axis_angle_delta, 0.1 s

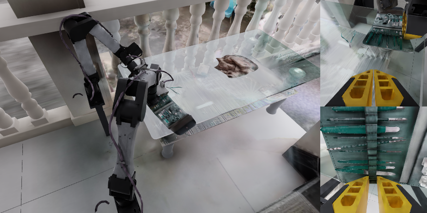R 260 82 28, 2 22 -98, 26 -94 -20, 12. L 293 231 48, 39 -73 -55, -89 -46 -3, 0. Camera 39 -555 791, 26 59 -76, 92 -40 0

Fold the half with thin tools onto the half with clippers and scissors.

right position: -0.1 -0.3 0.5; rotation: 0.89 0.45 0.01 11.6; gripper: 0.0
left position: 0.0 -2.1 -0.7; rotation: -0.90 0.36 -0.24 2.6
